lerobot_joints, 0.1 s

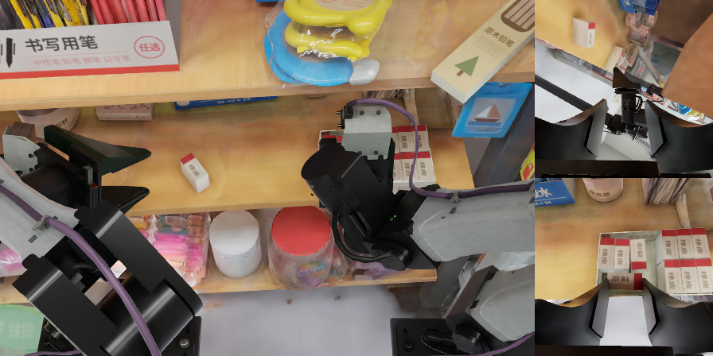R joints 55 72 17 14 45 32, 239 -77 45, 89 3 -46, 3 -100 0, 43. L joints 52 56 34 -71 64 -5, 170 197 157, 69 -58 -44, 42 -17 89, 53. Camera -249 6 853, 51 4 -86, 2 -100 -3
{"right_j1.pos": 54.8, "right_j2.pos": 71.8, "right_j3.pos": 16.7, "right_j4.pos": 14.2, "right_j5.pos": 45.3, "right_j6.pos": 31.6, "right_grip.pos": 49, "left_j1.pos": 51.5, "left_j2.pos": 55.9, "left_j3.pos": 34.1, "left_j4.pos": -71.4, "left_j5.pos": 64.2, "left_j6.pos": -4.5, "left_grip.pos": 61}

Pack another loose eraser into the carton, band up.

{"right_j1.pos": 54.9, "right_j2.pos": 72.0, "right_j3.pos": 16.6, "right_j4.pos": 13.8, "right_j5.pos": 45.3, "right_j6.pos": 31.8, "right_grip.pos": 64, "left_j1.pos": 51.5, "left_j2.pos": 55.9, "left_j3.pos": 34.1, "left_j4.pos": -71.4, "left_j5.pos": 64.2, "left_j6.pos": -4.5, "left_grip.pos": 62}
